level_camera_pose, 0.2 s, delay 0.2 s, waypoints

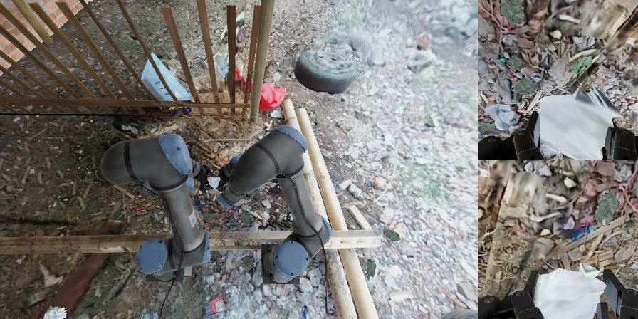R -98 1154 501, -42 91 1, -2 0 -100, 62. L -134 1145 501, 42 91 -1, 1 1 100, 58. Camera 1445, 2 87 50, 100 -2 0
R476788375458591501498500400062 L467786375542591499501501600058

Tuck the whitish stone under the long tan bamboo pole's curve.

R475788375458591501498500400021 L466786376542591499501500600088
